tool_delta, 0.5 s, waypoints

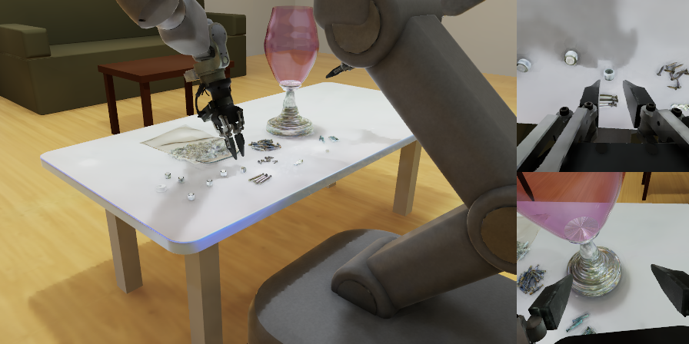R 230 263 1374, -71 57 42, 50 -2 87, 88. L -52 406 1057, 27 94 -20, 62 -1 79, 26. Camera 452, 0 40 92, 100 0 0

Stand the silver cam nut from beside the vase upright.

L499498536500500500501
